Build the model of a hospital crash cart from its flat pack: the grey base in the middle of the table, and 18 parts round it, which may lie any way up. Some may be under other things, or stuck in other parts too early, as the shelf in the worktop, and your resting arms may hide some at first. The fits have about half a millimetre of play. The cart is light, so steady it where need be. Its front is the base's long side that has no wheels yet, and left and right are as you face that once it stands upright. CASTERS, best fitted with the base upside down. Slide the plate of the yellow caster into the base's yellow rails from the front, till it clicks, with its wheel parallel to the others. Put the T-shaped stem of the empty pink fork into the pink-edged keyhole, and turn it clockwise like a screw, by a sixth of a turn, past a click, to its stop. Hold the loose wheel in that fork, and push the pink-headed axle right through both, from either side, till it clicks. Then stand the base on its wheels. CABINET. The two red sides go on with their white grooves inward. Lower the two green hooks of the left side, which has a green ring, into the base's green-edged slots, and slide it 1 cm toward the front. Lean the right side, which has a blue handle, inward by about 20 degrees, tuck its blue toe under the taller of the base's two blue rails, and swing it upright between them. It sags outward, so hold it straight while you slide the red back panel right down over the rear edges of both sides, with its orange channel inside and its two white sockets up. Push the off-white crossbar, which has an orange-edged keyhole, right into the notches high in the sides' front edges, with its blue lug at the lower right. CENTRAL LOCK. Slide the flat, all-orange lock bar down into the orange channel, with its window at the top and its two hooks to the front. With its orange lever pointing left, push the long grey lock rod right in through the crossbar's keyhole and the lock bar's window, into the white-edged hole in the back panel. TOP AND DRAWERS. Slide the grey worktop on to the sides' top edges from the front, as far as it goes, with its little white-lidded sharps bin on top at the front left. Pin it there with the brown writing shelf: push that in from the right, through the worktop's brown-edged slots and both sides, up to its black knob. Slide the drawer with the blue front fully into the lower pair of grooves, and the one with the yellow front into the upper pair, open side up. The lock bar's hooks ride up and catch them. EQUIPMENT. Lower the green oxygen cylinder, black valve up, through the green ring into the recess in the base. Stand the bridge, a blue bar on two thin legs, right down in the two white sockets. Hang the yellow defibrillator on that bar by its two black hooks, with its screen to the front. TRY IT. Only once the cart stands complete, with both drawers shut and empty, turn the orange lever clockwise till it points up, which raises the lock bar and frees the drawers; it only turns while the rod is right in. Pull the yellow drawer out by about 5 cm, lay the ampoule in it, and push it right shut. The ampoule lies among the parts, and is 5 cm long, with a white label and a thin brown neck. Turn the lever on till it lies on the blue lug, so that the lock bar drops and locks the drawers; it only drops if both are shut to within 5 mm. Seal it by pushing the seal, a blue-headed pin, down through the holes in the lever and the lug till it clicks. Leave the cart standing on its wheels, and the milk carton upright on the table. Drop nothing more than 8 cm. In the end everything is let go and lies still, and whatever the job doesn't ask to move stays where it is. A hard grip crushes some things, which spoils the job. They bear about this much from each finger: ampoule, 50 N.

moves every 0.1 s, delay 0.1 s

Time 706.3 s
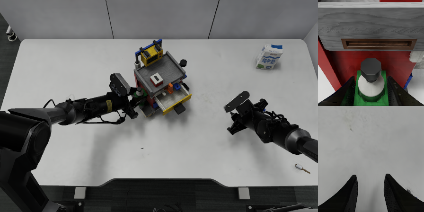C564 R566692338489580559575467558029 L485686352572549549556500417032

R536504490491498491500
R542504487489498490500
R531503490492499493500
R530503487491499494500
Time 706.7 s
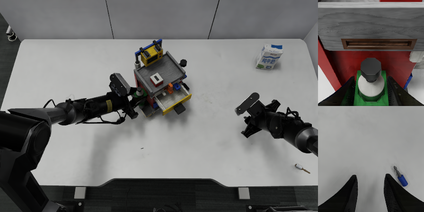C564 R577693334497586551570465563029 L485686352572549549556500417032

R533502484490498494500
R539502480488497493500
R529502483490498495500
R527501480490498496500
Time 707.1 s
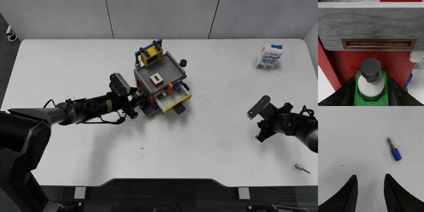C564 R588694329502591542566467568029 L485686352572549549556500417032

R529500477489498496500
R534500472487497496500
R526500478490497497500
R524499475489497498500
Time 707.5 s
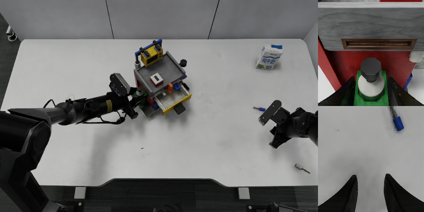C564 R597694322505595532564472572029 L485686352572549549556500417032

R524497471489496499500
R528496465487496499500
R520498472489496500500
R517497470489497501500
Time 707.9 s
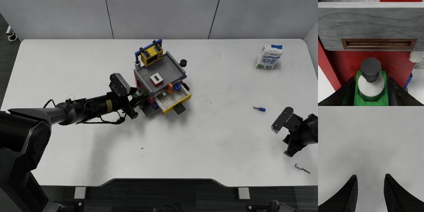C564 R605694313506597522561479577029 L485686352572549549556500417032

R517496467488497502500
R518495465488497502500
R514495468489496503500
R510501474491497503500
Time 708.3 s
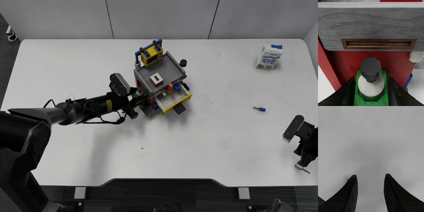C564 R611692304505599511559488580029 L485686352572549549556500417032

R506507480493498503500
R504510484495499503500
R502511485495499503500
R500512486495499503500
